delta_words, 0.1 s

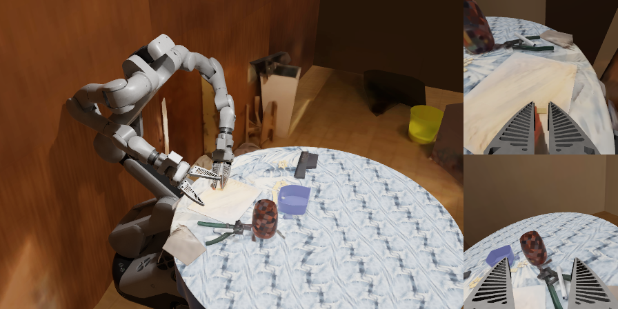R -82 1066 1309, 87 38 -33, -45 29 -85, 119. L -57 1232 1552, -11 67 -74, -99 0 15, 26. Camera 1255, 0 56 83, 100 0 0

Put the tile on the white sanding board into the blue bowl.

L down 2 tipaway 0 open 1
